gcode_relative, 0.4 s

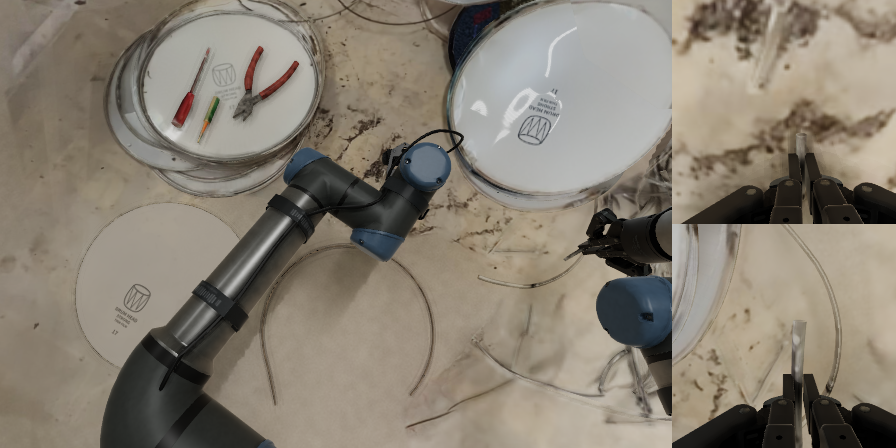R 529 -529 155, 0 0 -100, -88 -48 1, 9. L 628 -169 13, 0 0 -100, 4 -100 0, 5. Camera 459 -41 794, 17 1 -99, 2 -100 -1

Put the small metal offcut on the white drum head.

T1 G91 G1 X0.0 Y0.0 Z0.0 A0.0 B0.0 C0.0 S0.2
T2 G91 G1 X-5.1 Y16.4 Z45.3 A0.0 B0.0 C0.0 S0.0
